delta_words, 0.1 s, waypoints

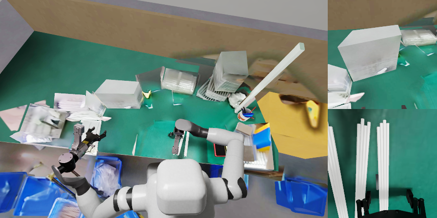R 65 1213 287, -6 100 1, -99 -6 15, 70. L -408 942 261, 25 58 78, 95 0 -31, 71. Camera 1227, -2 92 39, 100 2 0

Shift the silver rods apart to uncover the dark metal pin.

R left 11 down 2 away 2 tipnear 1 tipright 4 open 1
